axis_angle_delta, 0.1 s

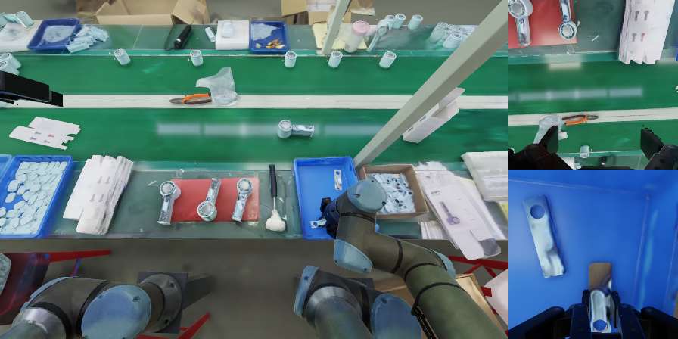R 257 -246 19, 0 0 -100, -99 -17 0, 24. L 379 417 475, 49 -1 -87, 4 100 1, 88. Camera 108 4 760, 43 1 -90, 3 -100 0

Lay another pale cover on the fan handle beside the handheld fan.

right position: 0.2 -0.1 0.1; rotation: -0.26 -0.83 -0.50 0.1; gripper: 0.0
left position: 0.0 0.0 0.0
